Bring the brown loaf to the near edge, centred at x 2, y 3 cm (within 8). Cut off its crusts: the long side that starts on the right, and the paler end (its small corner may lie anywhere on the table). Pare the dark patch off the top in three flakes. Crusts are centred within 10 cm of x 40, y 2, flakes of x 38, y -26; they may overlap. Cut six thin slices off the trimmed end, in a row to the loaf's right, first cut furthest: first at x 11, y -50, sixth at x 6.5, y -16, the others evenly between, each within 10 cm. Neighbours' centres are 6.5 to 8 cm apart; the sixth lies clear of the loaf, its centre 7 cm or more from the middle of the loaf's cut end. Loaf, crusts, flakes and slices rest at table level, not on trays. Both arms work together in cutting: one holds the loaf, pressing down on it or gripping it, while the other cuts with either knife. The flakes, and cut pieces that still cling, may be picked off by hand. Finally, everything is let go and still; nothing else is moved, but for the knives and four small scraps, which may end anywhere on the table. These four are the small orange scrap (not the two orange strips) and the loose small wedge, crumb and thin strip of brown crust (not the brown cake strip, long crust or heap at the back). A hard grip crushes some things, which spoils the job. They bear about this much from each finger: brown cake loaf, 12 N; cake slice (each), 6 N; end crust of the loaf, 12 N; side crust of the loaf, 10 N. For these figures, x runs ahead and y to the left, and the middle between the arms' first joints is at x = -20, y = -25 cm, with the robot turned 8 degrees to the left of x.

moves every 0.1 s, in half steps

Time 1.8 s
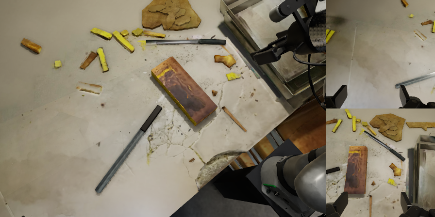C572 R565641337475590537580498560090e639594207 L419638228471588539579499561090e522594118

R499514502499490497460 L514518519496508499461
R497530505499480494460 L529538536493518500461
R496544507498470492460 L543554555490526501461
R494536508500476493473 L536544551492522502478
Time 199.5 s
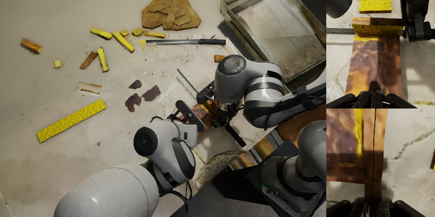C572 R559728305517597480577500564017e636585300 L523724303538587531562500422001e467586216

R497492493 L507504500
R497494493 L507504500
R499496494 L507504500
R501498496 L507504500
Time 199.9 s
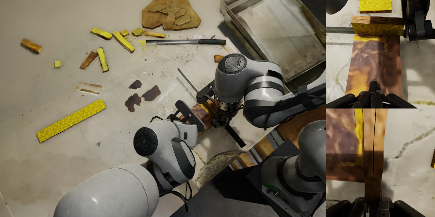C572 R558727305516596479578500563017e636585300 L522724303538587531562500422001e467586216

R501500496 L507504500
L507504500
R502502497 L507504500
R502502497 L509504501
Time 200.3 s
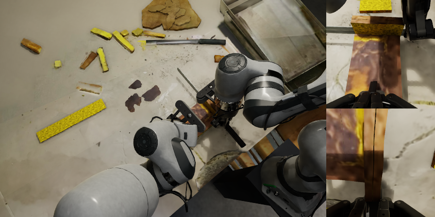C572 R558727305516596479577501563017e637585299 L522724303538587531562500422001e467586216

R506502499494500501490 L509504501
R507502500489502502490 L509504501
R509502504485502504490 L509480504
R510502507484502506490 L511458505
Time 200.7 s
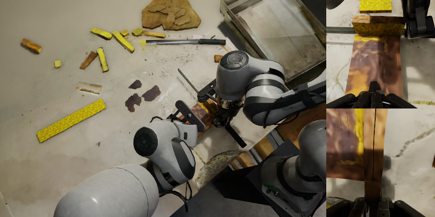C572 R559726305515596475578504563017e637585299 L522724303538587531562500422001e467586215

R510504507488502504490 L522444514508500488500
R507504507492502502490 L530434523516502480500
R507502507494502501490 L540436534524502468500
R508502510e518518512 L546450543530504462500
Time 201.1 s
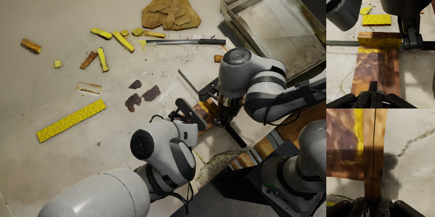C572 R559727304512595472578508562017e640587300 L525717305544582537563501422001e459588213

R509502511 L554462553533504455500
R508502510 L564464562536506450500
R507502512 L570462568538504446500
R507502512 L569458573540504445500
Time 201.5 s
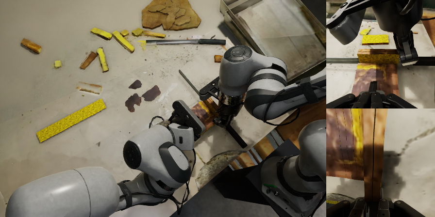C572 R559727304512594469578510561017e642588301 L532715309559567546561501421001e438607217

R505502511 L565458575534502453500
R506504509 L560458576527500463500
R504504508 L541462564518498476500
R506504506 L536464558514500486500
